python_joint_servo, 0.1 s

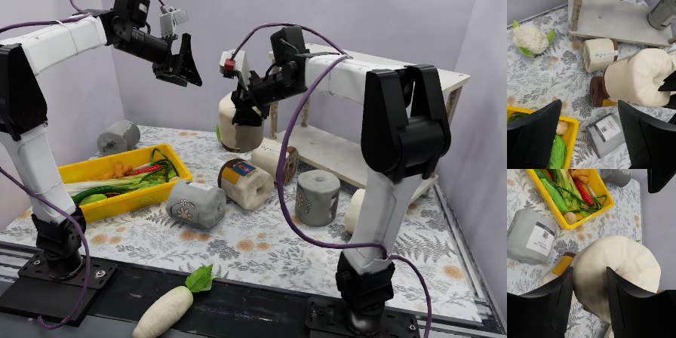R joints 34 86 79 -26 -39 -54, 307 3 280, 19 88 -43, 87 5 48, 39. L joints -12 88 94 -39 29 0, 388 143 328, 62 -62 -47, -58 -77 25, 73. Camera -446 -198 597, 84 18 -52, 21 -98 0
right.servo_j([0.594, 1.494, 1.373, -0.456, -0.688, -0.950])
right.gripper.move(0.039)
left.servo_j([-0.204, 1.534, 1.645, -0.689, 0.514, 0.000])
left.gripper.move(0.073)

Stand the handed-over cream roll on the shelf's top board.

right.servo_j([0.549, 1.475, 1.501, -0.493, -0.627, -0.850])
right.gripper.move(0.000)
left.servo_j([-0.162, 1.499, 1.577, -0.564, 0.384, -0.219])
left.gripper.move(0.074)
